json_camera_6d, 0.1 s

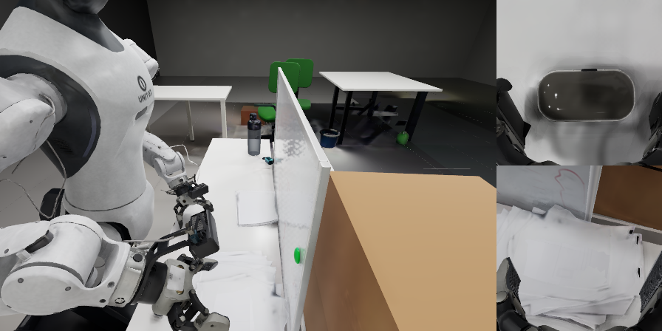R -43 223 405, 81 40 42, 23 45 -87, 120. L -191 209 899, 47 87 -10, -74 33 -59, 120. Camera 646, 0 -87 -49
{"right": {"position": [-0.043, 0.223, 0.405], "rotation": [0.534, -0.800, -0.275, 0.225, 0.448, -0.865], "gripper": 0.120}, "left": {"position": [-0.191, 0.209, 0.899], "rotation": [0.482, -0.353, -0.802, -0.737, 0.331, -0.589], "gripper": 0.120}}

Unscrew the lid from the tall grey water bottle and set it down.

{"right": {"position": [-0.043, 0.223, 0.405], "rotation": [0.534, -0.800, -0.275, 0.225, 0.448, -0.865], "gripper": 0.120}, "left": {"position": [-0.193, 0.210, 0.900], "rotation": [0.485, -0.351, -0.801, -0.736, 0.330, -0.591], "gripper": 0.120}}
